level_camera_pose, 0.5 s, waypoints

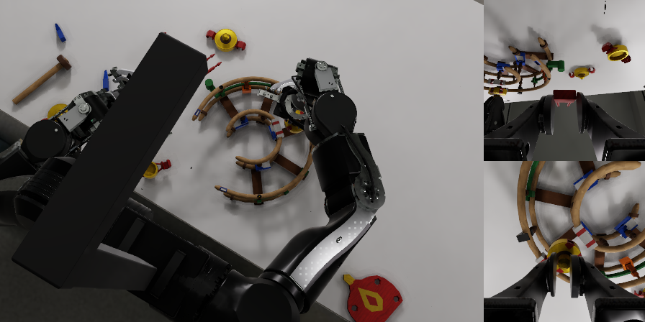R 109 1089 318, 0 100 0, -93 0 37, 16. L -144 1049 362, 56 68 48, -64 -1 77, 27. Camera 1193, 0 98 21, 100 0 0
R527772329500600500407500537016 L464762340556568548436499577027

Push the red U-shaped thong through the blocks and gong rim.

R527772329500600500407500537000 L482773318568569526464500593000
